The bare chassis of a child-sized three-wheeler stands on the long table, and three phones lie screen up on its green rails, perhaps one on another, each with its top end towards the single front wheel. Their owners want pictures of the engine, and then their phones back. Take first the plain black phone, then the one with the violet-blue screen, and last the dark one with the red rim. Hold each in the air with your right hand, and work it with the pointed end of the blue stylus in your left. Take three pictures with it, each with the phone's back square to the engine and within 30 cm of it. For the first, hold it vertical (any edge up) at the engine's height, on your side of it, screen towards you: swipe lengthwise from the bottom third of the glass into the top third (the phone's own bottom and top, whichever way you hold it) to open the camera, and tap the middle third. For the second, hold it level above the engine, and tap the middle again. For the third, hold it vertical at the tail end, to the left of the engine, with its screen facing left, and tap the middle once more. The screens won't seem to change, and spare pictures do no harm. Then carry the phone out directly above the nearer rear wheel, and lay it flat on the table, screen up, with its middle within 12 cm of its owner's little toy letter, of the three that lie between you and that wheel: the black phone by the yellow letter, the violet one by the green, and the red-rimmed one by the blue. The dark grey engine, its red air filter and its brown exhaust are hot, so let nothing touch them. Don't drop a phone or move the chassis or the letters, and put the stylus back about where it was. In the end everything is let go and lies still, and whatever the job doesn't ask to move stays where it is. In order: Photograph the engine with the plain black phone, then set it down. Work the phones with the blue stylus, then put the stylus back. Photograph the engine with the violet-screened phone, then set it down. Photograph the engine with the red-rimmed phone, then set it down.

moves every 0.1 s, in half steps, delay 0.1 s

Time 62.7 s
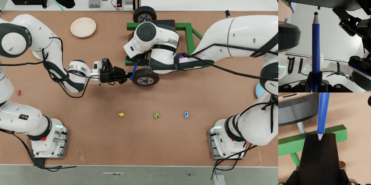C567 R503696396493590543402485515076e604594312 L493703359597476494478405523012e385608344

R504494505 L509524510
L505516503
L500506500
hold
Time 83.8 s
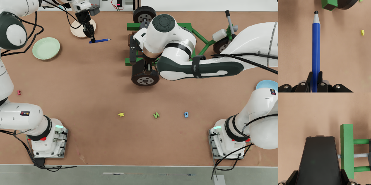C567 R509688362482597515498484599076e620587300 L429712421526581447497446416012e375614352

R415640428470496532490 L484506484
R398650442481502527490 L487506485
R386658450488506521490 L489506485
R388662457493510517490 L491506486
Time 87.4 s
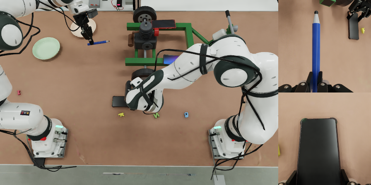C567 R485758338453588501502500600076e579617328 L427713418526581448497447415012e374611349

R504494492
R504494492e502498499
R504494492e503498501
R505494494e503498503
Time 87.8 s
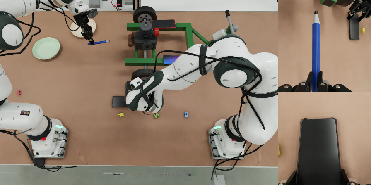C567 R485758337453588501501500600076e578617327 L427713419527581448497447415012e374612349

R507494496e505498503 L501498497
R510494497e506498505 L501498497
R510494497e506498505 L501498497
R510494497e506498505
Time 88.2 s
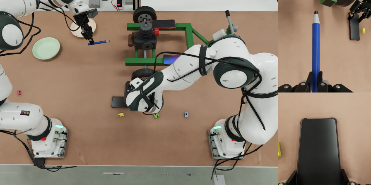C567 R485758337453588501501500600076e578617327 L427713419527581448496447415012e374612349

R510494497e506498505
R508494500e504500507
R504494501e502502508
R501494504e502504508
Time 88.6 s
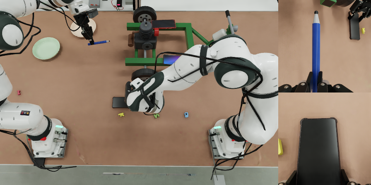C567 R486758336454589500500500600076e578616326 L428713419527581448496447415012e374612349

R499496504e500506508
R497496505e501506510
R495498504
R492498502e499510511
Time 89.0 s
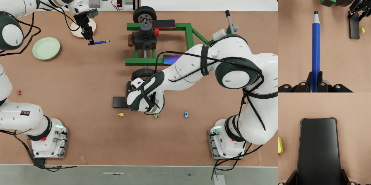C567 R487757337454589500501500600076e579616326 L428713419526581448496447415012e374612349

R494500502
R494500502e497510511
R494500502e497510511
R494500502499498503514e502506514
R494500502499498503514e504506513
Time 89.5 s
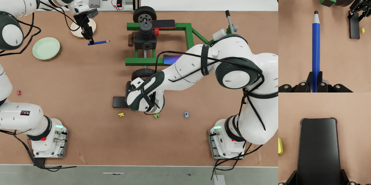C567 R486757337454589500501500600076e579616326 L428713419526581448496447415012e374612349

R496500499501498502514
R497504499500500500508
R501502497
R503496497
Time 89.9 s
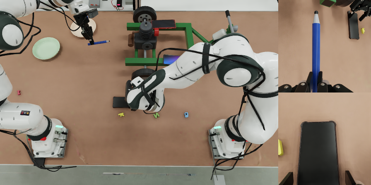C567 R486755337452588500500501600089e580615327 L428713419526581448496447415012e374612349

R511478496
R520458496
R544430495501500497500
R572408490499500498500e575402424
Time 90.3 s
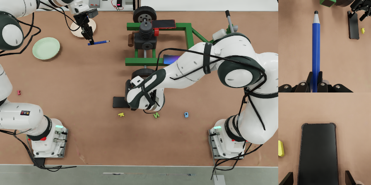C567 R485754338452588499499501600089e582613325 L428713419526581448496447415012e374612349

R612388490499500496500e611382413
R642376491497500497500
R667374504497502499500
R681376517496502501500
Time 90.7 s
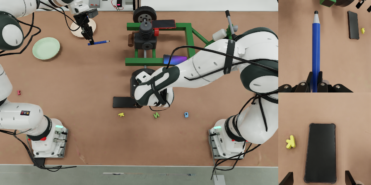C567 R495740337452587497495501600089e593601316 L428713419526581448496447415012e374612349

R684386539497502505500
R681394555499500509500
R672408574498502515500
R662420588498504520500
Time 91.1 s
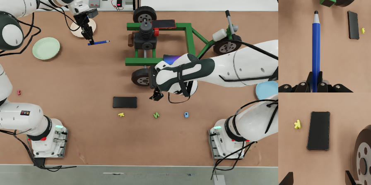C567 R519725344450587494493503600089e613588299 L428713419526581448496447415012e374612349

R649438602497506524500
R638454612498508526500
R627472619498510528500
R623486625496512528500
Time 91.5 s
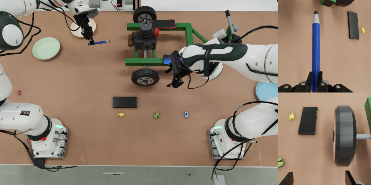C567 R545716363441580494495503600089e625586289 L428713419527581448496447415012e374612349

R619496626499512530500
R617508627499514530500
R610518623502514527500
R603526621501514525500
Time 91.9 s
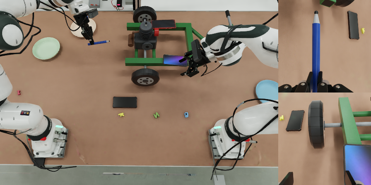C567 R563714377431572499500502600089e628586294 L428713419527581448496447415012e374612349

R587528605503512522500
R575526592502510520500
R551522570502508514500
R534516554502508512500
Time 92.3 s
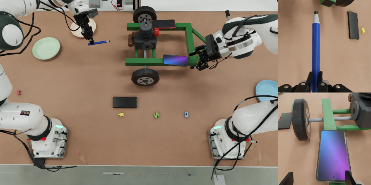C567 R578717390424564504505500600089e630587304 L428713419527581448496447415012e374612349

R516512537502506508500
R505506528502504506500
R499504523
R498502521499504504500
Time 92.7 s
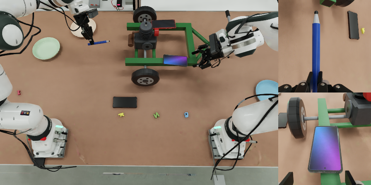C567 R581718393422563505506500600089e630588309 L427713419527581448496447415012e374612349

R498504520499504504500
R498504520499504504500
R499506517
R500508513
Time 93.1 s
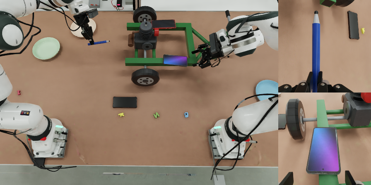C567 R581717394421562505507500600089e630588310 L427713419527581448496447415012e374612349

R498506507
R497504503
R496500499
R495496497
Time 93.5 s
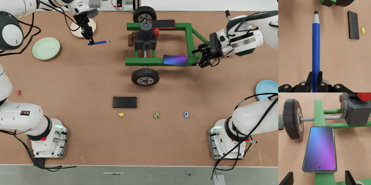C567 R581719396421561506508500600089e630588312 L427713419527581448496447415012e374612349

R497496497
R499496498
R501496497
R502496499
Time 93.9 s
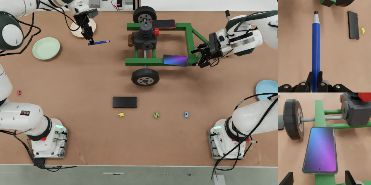C567 R581719396421561505507500600089e630588313 L427713419527581448496447415012e374612349

R502496499
R501496497
R501496497
R501496497
R501496497
R501496497
R501496497
R501496497
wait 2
R501500496
R501502496
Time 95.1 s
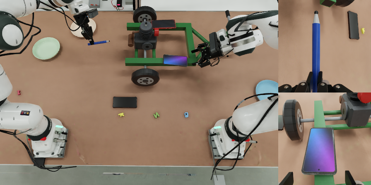C567 R581718396421561506507500600089e630588312 L427713419527581448496447415012e374612349

R501504496
R501502496
hold
hold
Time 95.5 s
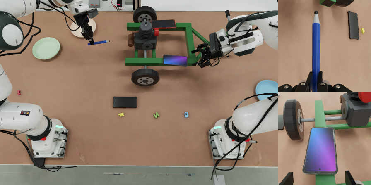C567 R581718396421561506507500600089e630588312 L427713419527581448496447415012e374612349

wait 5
R478502503499504498500
R455504504499508498500
R437508505500506500500
R429510501
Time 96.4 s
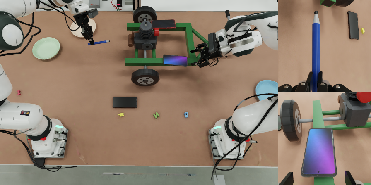C567 R578718396421561508510499600089e629588311 L427713419526581448496447415012e374612349

R448510502
R460516506
R468520510
R474520512
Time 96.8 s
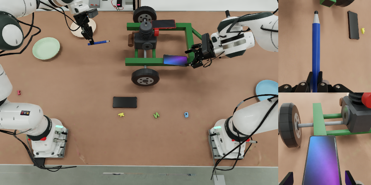C567 R570718396421561509510498599089e627588311 L427713419526581448496447415012e374612349

R476528512
R477534513
R479534513
R481538514
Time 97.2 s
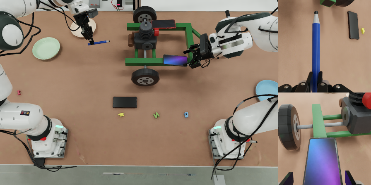C567 R568719395421561510511499599089e627588311 L427713419526581448496447415012e374612349

R484540516
R486536517
R487536519
R488536521
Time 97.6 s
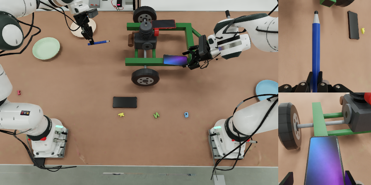C567 R567721394421561509512501599089e626589313 L427713419526581448496447415012e374612349

R488534521
R488532521
R487530519
R487526519
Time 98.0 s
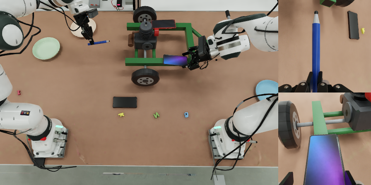C567 R567723394421561509512501599089e626589314 L427713419526581448496447415012e374612349

R488524521
R489524520
R489524520
R490524516
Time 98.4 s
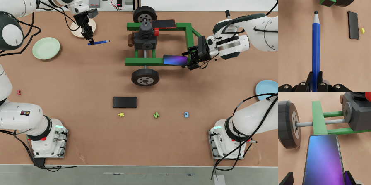C567 R566723395421561509511500599089e625590315 L427713419526581448496447415012e374612349

R495524510
R497518505
R501508502
hold
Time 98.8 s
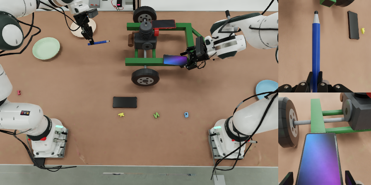C567 R565727397421561508510500600089e624591320 L427713419526581448496447415012e374612349

R504492499
R503490497
R505490496
R505490496
R503490497
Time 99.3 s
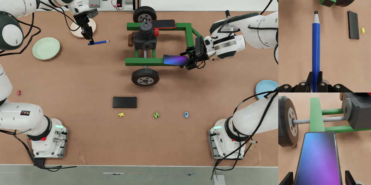C567 R565727397421561508510500599089e624591321 L427713419526581448496447415012e374612349

R503490495
R500490494
R500492494
R502494493
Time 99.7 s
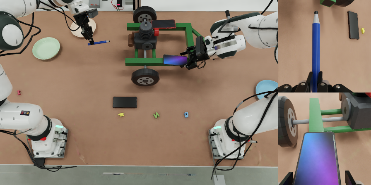C567 R565726398421561509510499599089e624591320 L427713419526581448496447415012e374612349

R501496491
R501500491
R502500493
hold
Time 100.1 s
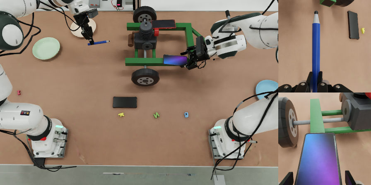C567 R565726397421561509510499599089e624591319 L427713419526581448496447415012e374612349

hold
hold
hold
R499500503498500501471
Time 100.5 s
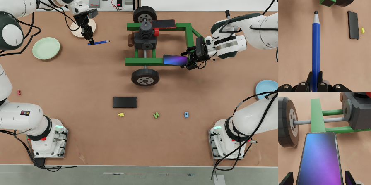C567 R565726397421561509510499599089e625591319 L427713419526581448496447415012e374612349

R499500503498500501471
R499500503498500501472
R498500501497500499484
R498500501497500499484
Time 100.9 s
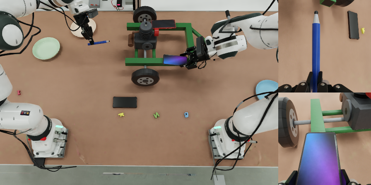C567 R566726397421561509511499599077e625591319 L427713419526581448496447415012e374612349

R498500501497500499484
hold
hold
hold
hold
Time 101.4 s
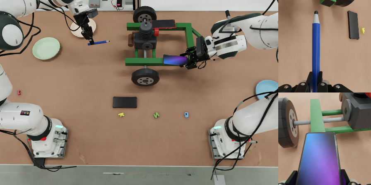C567 R565726397421561509511500599077e625591319 L427713419526581448496447415012e374612349

R499494503 L503498495500498500490
R499488503 L506498492497496499490
R489470505505492494490 L516496478492492494490
R481452506508488491490 L526492469489486491490
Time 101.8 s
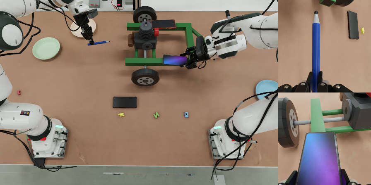C567 R565725397422562507510501599077e625591318 L427713418526581447497446416012e374611349

R459432511514474483490 L547486448478478482490
R442418514521464473490 L565480432469468476490
R420416519528454462490 L582476414459460469490
R404420522534448456490 L593474402454456466490
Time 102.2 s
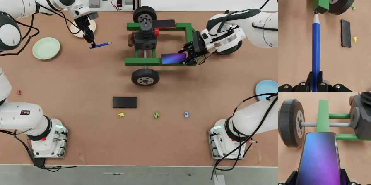C567 R561718397428569500495495600077e624589314 L433712411536574442501438422012e373610348

R395430520538444455490 L601472393447452464490
R396442522540444454490 L604470390444450463490
R402452522543446455490 L603470394442450463490
R405456525543448455490 L602472399445450465490
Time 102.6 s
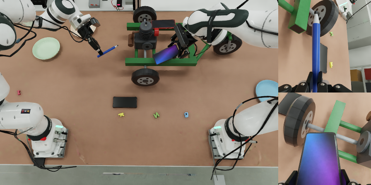C567 R545705399452588496459481589077e621588309 L449709392562545435503416445012e370608346

R406460527543450457490 L600474406445452465490
R405462530544450459490 L602476410446452467490
R400470529544450461490 L600480418446452467490
R396476528545450463490 L600484425446452469490
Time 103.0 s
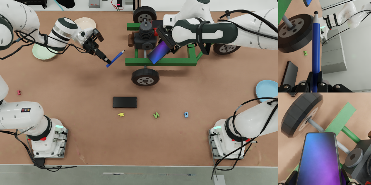C567 R534696401476596510432475569077e618589308 L464705375580514441497403474012e370607345

R391484519546452465490 L599490435446450469490
R387490512546452465490 L602496445446450469490
R386500498544452465490 L600506465447450471490
R387508487542452466490 L598514480447450472490
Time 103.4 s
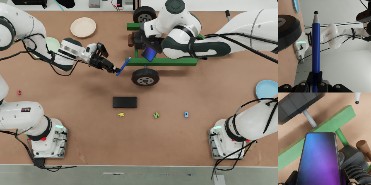C567 R522692402489595530415475547077e614590309 L477703362589491456488401497012e371608346

R400518481533458471490 L588520500455454476490
R414524479528464475490 L579524513461458481490
R435526487517474480490 L562522525471466486490
R451524492512482484490 L547518529480472489490
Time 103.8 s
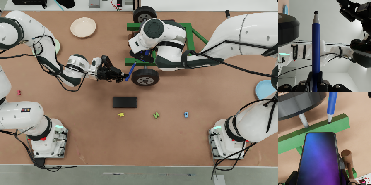C567 R507692397494588548404481522077e609591311 L489704356594473479477405519012e372615352

R469520501505488490490 L531514532489478493490
R477518507502494493490 L521510533494482495490
R483516507500496494490 L515506533497484497490
R485516507 L514504531499486496490
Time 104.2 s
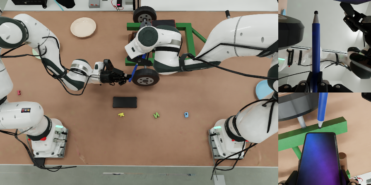C567 R505692396494586550403483518077e607592311 L491706357594471484475406522012e373619355

R487518506 L513504529499488496490
R487518504 L513504529499488496490
R487518504 L512504524499490496490
R489514504 L510504518499494496490
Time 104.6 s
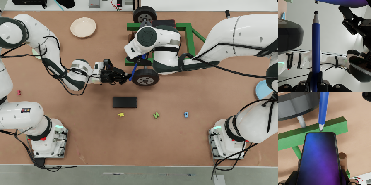C567 R505693396495586550403484518077e606593312 L492706359595470487474406522012e373619356

R493508504 L508504512
R499500504 L507502510
R503496503 L504500507
R507494502
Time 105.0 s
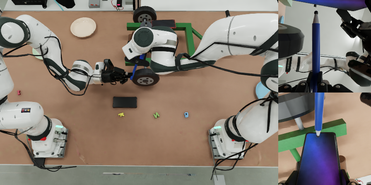C567 R503695397495587549403485518077e604594314 L493706361594469490472407522012e373621357

R506494500
R506496498 L500498494
R505496496 L498498494
R505496496 L498498494
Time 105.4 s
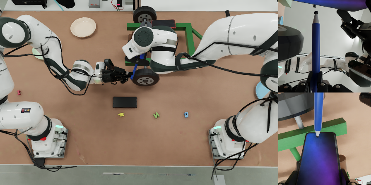C567 R503695397496587550403485517077e604594314 L493706361594468490471407522012e373622358

R505496496 L497498497
R505496496 L497498497
R505496496 L497498497
R505496496 L497498497
R505496496 L497498497
R505498496 L497498497
